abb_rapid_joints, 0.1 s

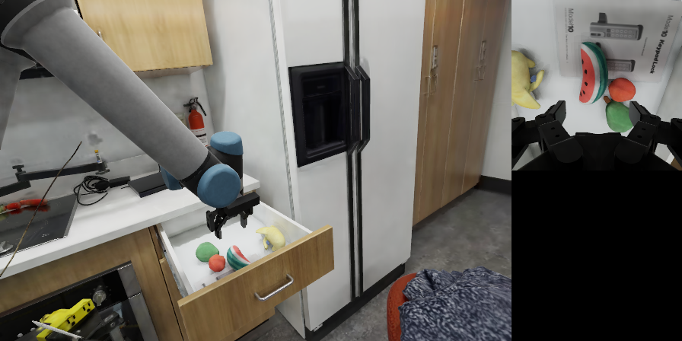R joints -191 -60 118 -148 -74 90, 552 100 -14, 6 26 -96, -98 18 -1, 74. Camera 190 -455 378, 63 71 -32, 71 -69 -13
MoveAbsJ [-190.6,-60.5,117.6,-147.5,-74.4,90.0], vmax, fine, tool0;
g_MoveTo 74.0;

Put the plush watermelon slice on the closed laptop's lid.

MoveAbsJ [-187.2,-53.3,115.3,-152.3,-81.6,91.7], vmax, fine, tool0;
